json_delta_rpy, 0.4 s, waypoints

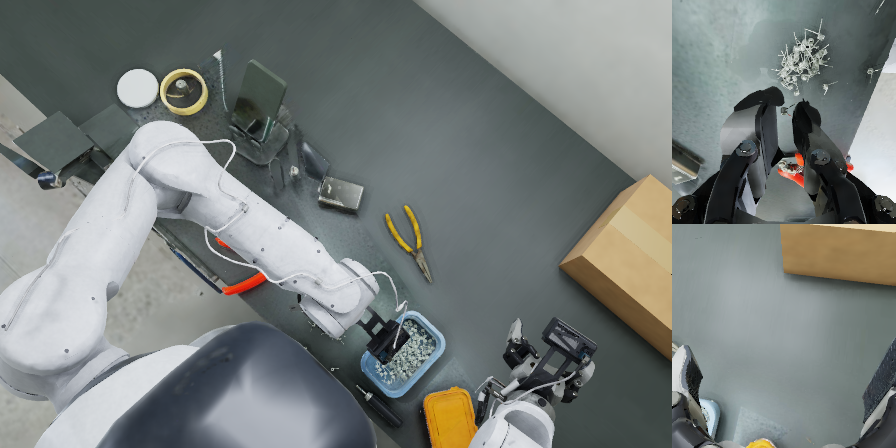R 457 -247 214, 80 11 -59, 14 -99 -1, 120. L 270 43 75, -2 -1 -100, -100 0 2, 7. Camera 195 -22 1308, 15 14 -98, 67 -74 0

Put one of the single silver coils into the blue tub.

{"left": {"position": {"x": 30.9, "y": -107.9, "z": 1.8}, "rotation": {"roll": 0.7, "pitch": -1.1, "yaw": 2.8}, "grip": 0.00}}
